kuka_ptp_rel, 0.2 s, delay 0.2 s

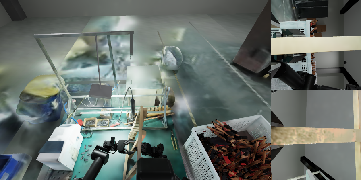R joints -12 -7 44 -68 -50 -39 68, 352 83 301, 3 79 61, 100 -4 0, 30. L joints -3 38 -21 -94 38 -11 -73, 355 105 260, -4 -100 6, -100 4 -3, 65. Camera -46 64 1303, 70 4 -71, 4 -100 -1

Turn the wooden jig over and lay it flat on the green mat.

R: PTP_REL {A1 0.35, A2 -0.66, A3 0.04, A4 -1.16, A5 0.98, A6 0.39, A7 -1.43}
R: GRIP(0.0)
L: PTP_REL {A1 0.70, A2 1.37, A3 2.03, A4 2.29, A5 1.92, A6 -1.65, A7 -3.25}
L: GRIP(70.0)
